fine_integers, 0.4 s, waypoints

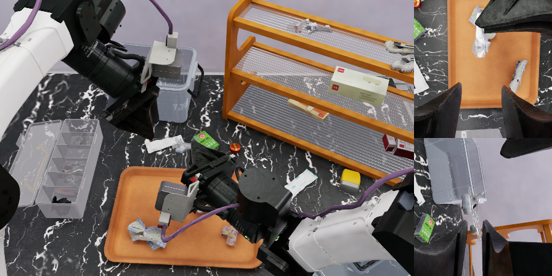R 330 20 185, 72 69 0, 22 -23 95, 15. L 343 93 236, -7 -68 -73, -100 4 6, 39. Camera -115 -3 734, 65 0 -76, 1 -100 0
32975,2040,18507,10669,16983,19553,1505,34273,9315,23553,17425,-17698,6274,3935

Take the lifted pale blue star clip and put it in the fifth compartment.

32983,2043,19900,10456,16462,20059,1216,34308,9303,23430,17432,-17683,6235,4044
